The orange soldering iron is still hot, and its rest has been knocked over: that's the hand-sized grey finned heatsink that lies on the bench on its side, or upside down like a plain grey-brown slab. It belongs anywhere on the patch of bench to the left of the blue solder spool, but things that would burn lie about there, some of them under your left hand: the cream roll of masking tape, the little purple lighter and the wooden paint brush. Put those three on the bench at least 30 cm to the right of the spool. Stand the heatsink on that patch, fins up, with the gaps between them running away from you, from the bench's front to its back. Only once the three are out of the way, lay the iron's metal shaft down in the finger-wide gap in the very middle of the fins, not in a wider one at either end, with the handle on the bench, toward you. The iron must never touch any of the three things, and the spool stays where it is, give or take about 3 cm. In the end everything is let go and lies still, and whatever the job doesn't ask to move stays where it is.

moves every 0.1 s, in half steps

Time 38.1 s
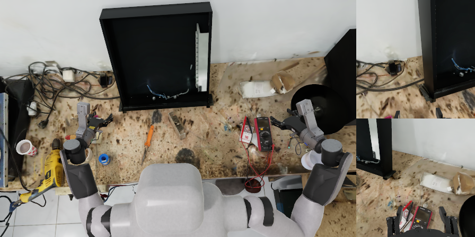C569 R599761358466559573591501541071e602765245 L410793372517558579598498481071e421782246

L492510503498498500495
L484520503498496500495
L468540508496490502484
L457556511494486502486
L447574514490484503483
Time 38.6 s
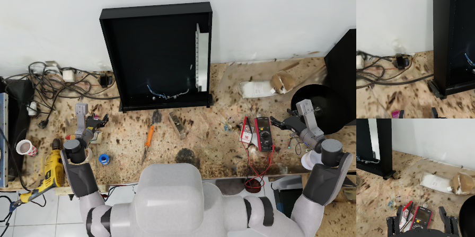C569 R599761358466559573591501541071e602765245 L403802374510561578599499488052e422782248

L439584516490482503489
L445576516490484503494
L453568513492486501500
L467546512496490500500
L476532508496492500500
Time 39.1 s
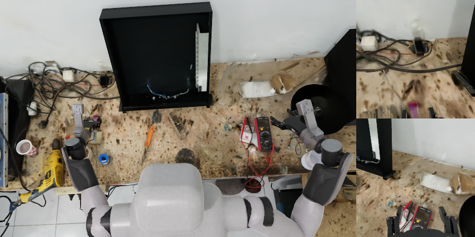C569 R599761358466559573591501541071e602765245 L391818376500567574600500500044e423783253

L486514505
L496504502
hold
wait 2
L498504502500496502500
L498510504500494502500
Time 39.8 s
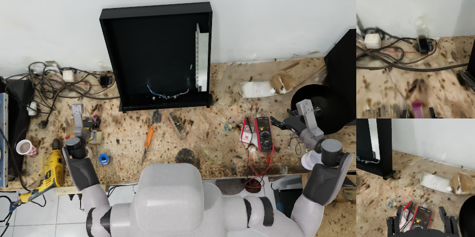C569 R599761358466559573591501541071e602765245 L390820377498567574600501503044e424783254

L500510506500494500500
L500512506500494498500
L502512506500492500500
L500512504500492500500
L502512504500494500500
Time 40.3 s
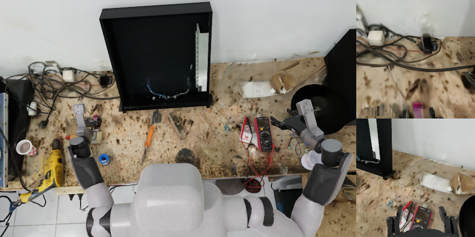C569 R599761358466559573591501541071e602765245 L390822378493567574600501509044e428784256

L500512504500492500500
L500510504500492500500
L500512504
L500512504
L498512502500498500500
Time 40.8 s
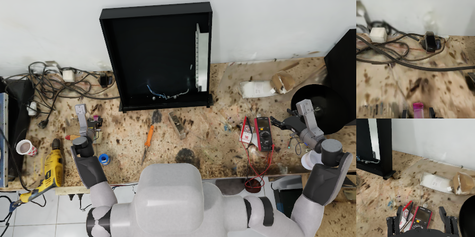C569 R599761358466559573591501541071e602765245 L390825379490567573599501513044e431785257

L500512502
L500514500
L500512500
L498512500e490498495
L500512500e490498495
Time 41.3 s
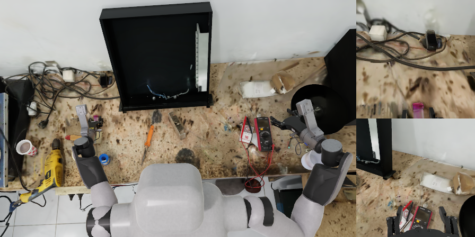C569 R599761358466559573591501541071e602765245 L390828379489567574599500514044e431785257

L498514498
L500514498
L500518496
L502522494
L500500500500500500500
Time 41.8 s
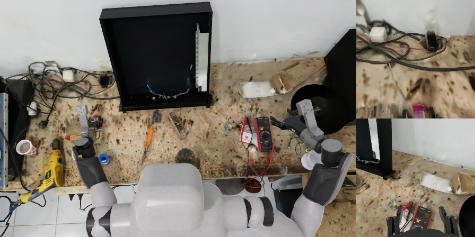C569 R599761358466559573591501541071e602765245 L389828380489565575599501513044e430785257

L500500500
hold
hold
L500502500500500500460
L500502500500500500460
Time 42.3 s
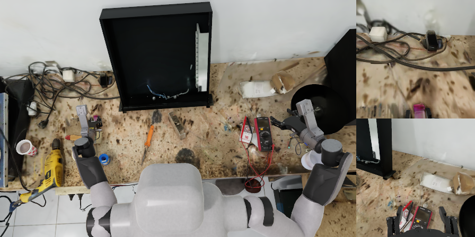C569 R599761358466559573591501541071e602765245 L389828380489566575599501514025e430785257

L500502500500500500469
L500500500500500500481
L500500500500500500481
L500500500500500500481
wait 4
L500490498
L502478496496500498490
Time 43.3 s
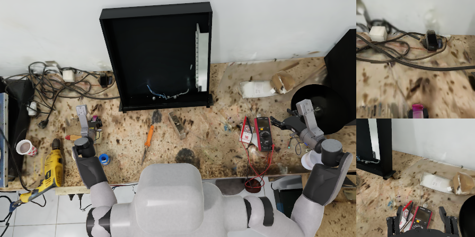C569 R599761358466559573591501541071e602765245 L389828380489567574599501514020e430785256

L511452491498504498490
L522432492502508500490
L547420479502520500490
L570414467500532500490
L591432456500540500490
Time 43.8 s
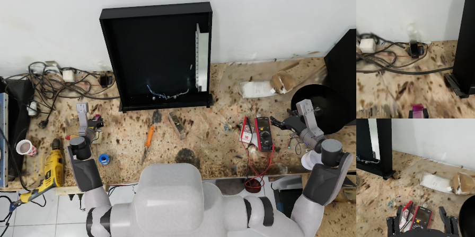C569 R599761358466559573591501541071e602765245 L400810374501567574600500498020e424783250

L609454448502542500490
L620482440500542500490
L624492437500544500490
L624498437498542500490
L622500437498540500490
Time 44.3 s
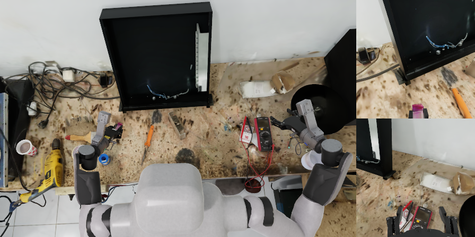C569 R599761358466559573591501541071e602765245 L430806360528567569593501462020e418778236

L626502437500540500490
L624502435500540500490
L626502435498540500490
L624500437498540500490
L628500437500542498490
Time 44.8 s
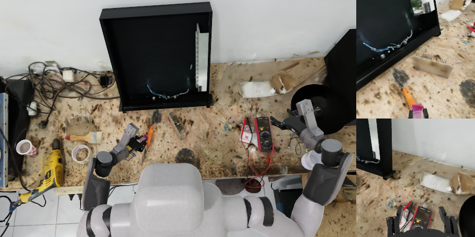C569 R599761358466559573591501541071e602765245 L457806347547567557577501436020e414774229

L626502435500542498490
L624512435498546500490
L622518437500548500490
L603544449500542500490
L589566454498536498490
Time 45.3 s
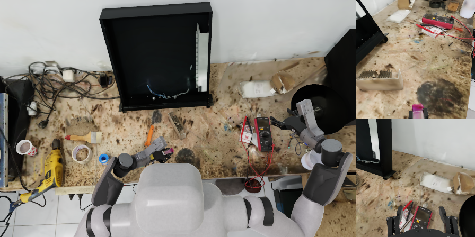C569 R599761358466559573591501541071e602765245 L489813331566567534545501411020e409774235

L562570466498530500490
L544564475498526500490
L525552486498514500490
L513544491
L508528497
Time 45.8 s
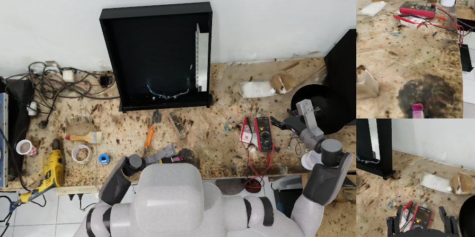C569 R599761358466559573591501541071e602765245 L497827327570567524532500405020e410776240

L504516500
L502506500500500500514
L502500502502500500514
L502500502502500500512
hold
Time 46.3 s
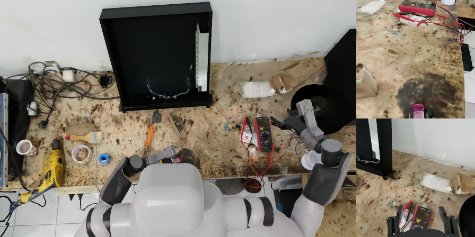C569 R599761358466559573591501541071e602765245 L497829327570567524532501405032e411776239

hold
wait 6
L500486500
L500472500498502498500
L486448499498500498500
L472432502500496500500
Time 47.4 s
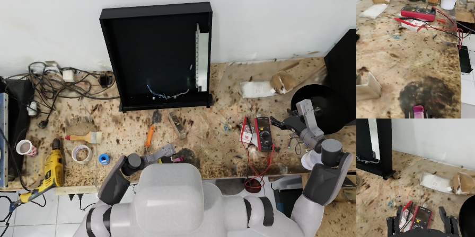C569 R599761358466559573591501541071e602765245 L496822327570567525533500406032e409775238

L440424498500490502500
L414424496498486504500
L381448496496480506500
L367470495496478504500
L359492492494478506500
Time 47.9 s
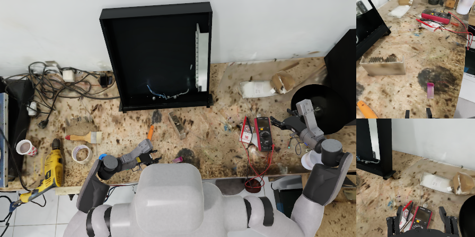C569 R599761358466559573591501541071e602765245 L470808327563569535548499413032e401765228

L357500494494480506500
L359502494496480506500
L355504494494478506500
L357504494494478504500
L357502496496480504500
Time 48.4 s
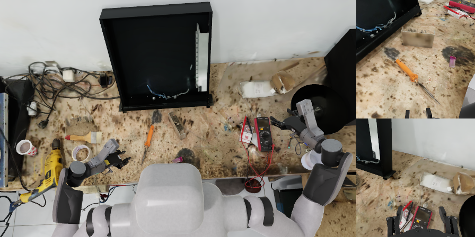C569 R599761358466559573591501541071e602765245 L434808327553573544564500423032e399756217

L359502496496480504500
L359502496496478504500
L363502495496478504500e480472495
L367504497494478502500e472470502
L386510498496484504500
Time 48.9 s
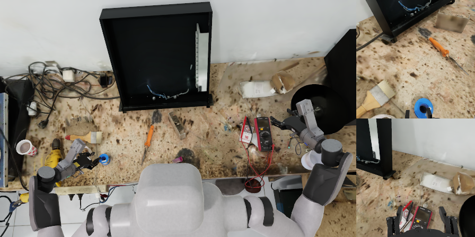C569 R599761358466559573591501541071e602765245 L400809326542576550577500436032e396751215

L410510498498488502500
L442508498498492500500
L460502501e478478508
L484500501e482478503
L490502499
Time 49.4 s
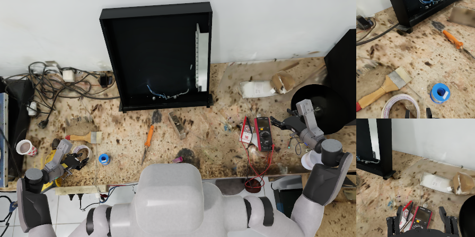C569 R599761358466559573591501541071e602765245 L388811326539576552580500440032e393748217

hold
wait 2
L504514506
L509526509
L511530511
L507524512500500502500
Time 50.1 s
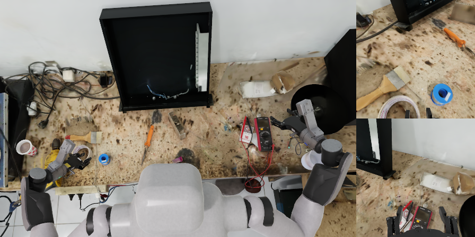C569 R599761358466559573591501541071e602765245 L390816327538577552580500440032e393749218

L504512506
L502508504
L500512502
L500514502
L500512502e494496502
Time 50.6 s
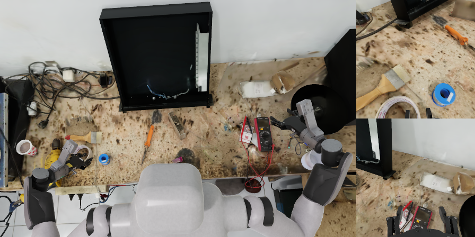C569 R599761358466559573591501541071e602765245 L390819328538577552580500440032e392750219

L500512502e494496502
L500514498
L500510498
L500504502500500500467
L500500502500500500467
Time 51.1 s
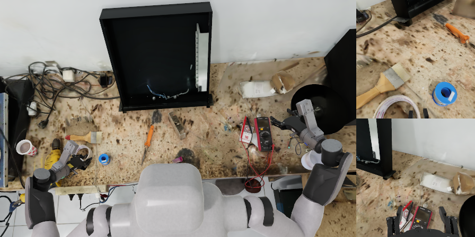C569 R599761358466559573591501541071e602765245 L390821328538577552580500440014e392750219

L500500502500500500480
L498500502500500500492
L498500502500500500492
L500500500500500500492
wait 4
L500488500
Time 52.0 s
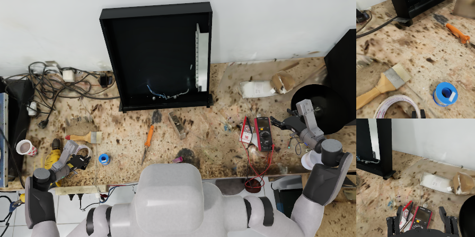C569 R599761358466559573591501541071e602765245 L390821328538577552580500440008e392750219

L500476500
L510450501
L520432501500504498492
L536410505500512500492
L547396507500518500492
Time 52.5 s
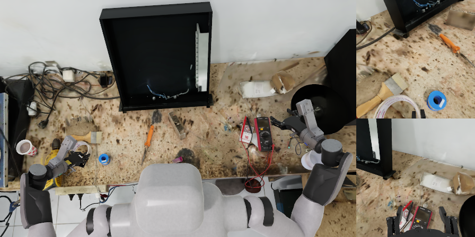C569 R599761358466559573591501541071e602765245 L394806329540577550578500437008e390746218

L577404517502520500492
L600422523502518500492
L624446529500522500492e466478536
L631464535502524502492e456476557
L633482535500526502492
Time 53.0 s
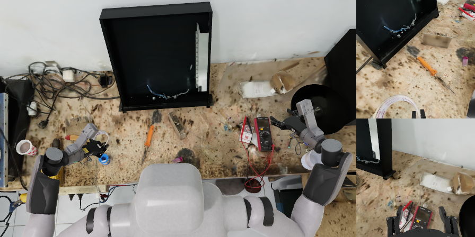C569 R599761358466559573591501541071e602765245 L422791336548577542566500425008e383741227

L633490535500524500492
L633494535502522500492
L632496531502520500492
L632496527500520502492e496530613
L632492527502522502492e524574613
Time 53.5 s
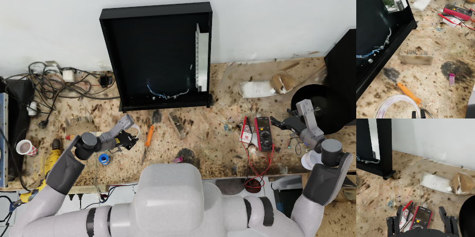C569 R599761358466559573591501541071e602765245 L450792342553578533554499416008e376740249

L646486530504522498492
L652484522502522496493
L647486514502522496493
L645490508502522496493
L642494502500522498493
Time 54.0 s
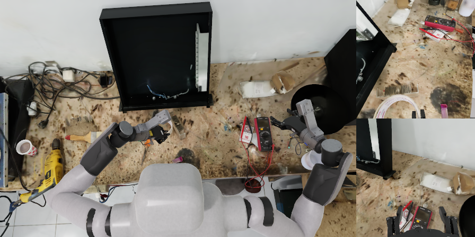C569 R599761358466559573591501541071e602765245 L489791348559577524538501407008e393760278

L642496500500522498493
L642504500500522498493
L640512498500524498493
L630534501500522500493
L623552504500520500493
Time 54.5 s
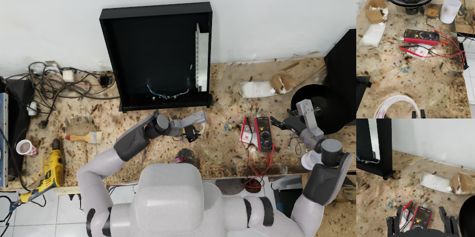C569 R599761358466559573591501541071e602765245 L523796348563577513519500402008e414765297

L592578502498518500493
L566594503500516500493
L540592503498514502493
L530576498498512502493e529500512
L518558499498506500493
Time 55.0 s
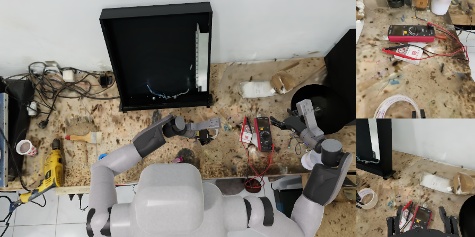C569 R599761358466559573591501541071e602765245 L536816349564577505507500400008e426767301

L510546501
L506532500
L504520498
L502508500500500500514
L500504500500500500514
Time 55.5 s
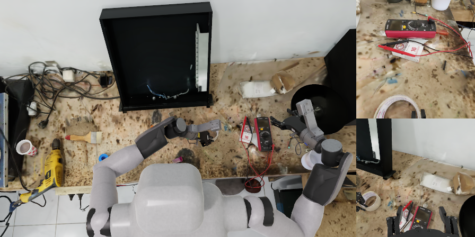C569 R599761358466559573591501541071e602765245 L537822349564577504506500400014e427768301

L500502500500500500512
hold
hold
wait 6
L502488500500500500505
L502474498500500500505
